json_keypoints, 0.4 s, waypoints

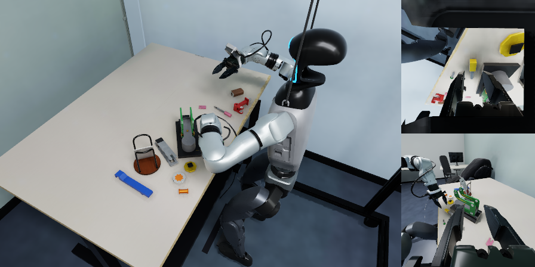R 314 -107 224, 30 94 -17, 95 -31 0, 36. L 213 124 52, 17 -21 -96, 79 61 0, 35. Camera -94 711 843, 35 -59 -73, -86 -52 1
{"right": {"points": [277.3, -219.6, 243.9, 286.9, -98.4, 223.5, 340.5, -115.8, 223.6]}, "left": {"points": [193.2, 149.1, 167.4, 234.9, 140.7, 51.9, 191.4, 107.2, 51.7]}}

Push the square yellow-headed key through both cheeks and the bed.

{"right": {"points": [277.3, -219.5, 244.1, 287.0, -98.4, 223.6, 340.5, -115.7, 223.7]}, "left": {"points": [197.7, 143.9, 135.8, 239.5, 136.0, 20.1, 195.2, 101.7, 20.0]}}
